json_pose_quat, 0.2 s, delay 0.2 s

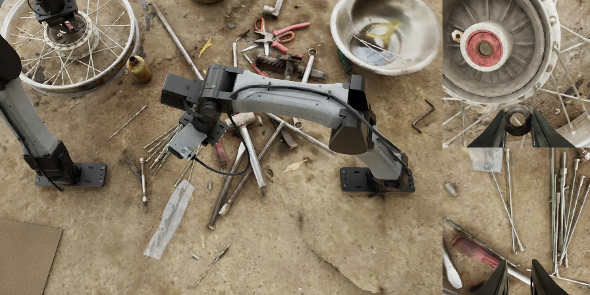R 83 62 106, -12 24 -96, 54 83 14, 22. L 413 449 130, 7 3 -100, 37 -93 0, 25. Camera -141 -11 767, 29 2 -96, 2 -100 -1
{"right": {"position": [0.083, 0.062, 0.106], "rotation": [0.090, -0.274, -0.952, -0.102], "gripper": 0.022}, "left": {"position": [0.413, 0.449, 0.130], "rotation": [0.008, -0.982, -0.187, -0.036], "gripper": 0.025}}

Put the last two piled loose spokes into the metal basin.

{"right": {"position": [0.068, 0.077, 0.081], "rotation": [0.104, -0.241, -0.961, -0.088], "gripper": 0.021}, "left": {"position": [0.417, 0.468, 0.133], "rotation": [0.011, -0.974, -0.221, -0.051], "gripper": 0.021}}
